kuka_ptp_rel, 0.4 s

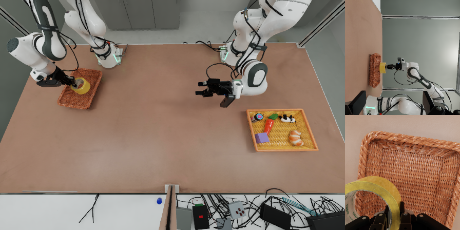R joints -22 -20 -6 -161 3 140 -30, 318 -675 136, 0 7 -100, 1 -100 -7, 18. L joints 1 8 -18 -136 -102 102 56, 455 144 310, 2 -100 0, 0 0 100, 89. Camera 822 23 938, -33 -1 -94, 0 100 -1

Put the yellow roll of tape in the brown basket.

R: PTP_REL {A1 -2.50, A2 9.84, A3 -4.07, A4 -1.12, A5 -1.27, A6 11.80, A7 -5.41}
R: GRIP(0.0)
